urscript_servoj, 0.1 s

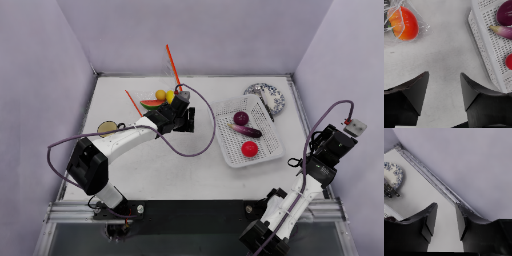R joints -45 37 42 -26 0 0, 189 -492 246, 66 -66 -35, -71 -71 0, 34. L joints -42 92 70 -26 -11 -29, 324 35 152, 62 -30 -73, -22 -95 20, 62. Camera -170 2 944, 52 1 -86, 0 -100 -1
servoj([-0.7894, 0.6438, 0.7384, -0.4527, 0.0036, 0.0067]) # right
rq_move(153) # right
servoj([-0.7253, 1.6126, 1.2293, -0.4513, -0.1884, -0.5055]) # left
rq_move(70) # left

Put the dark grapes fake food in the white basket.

rq_move(152) # right
servoj([-0.5937, 1.5378, 1.1795, -0.4339, -0.0511, -0.2918]) # left
rq_move(59) # left
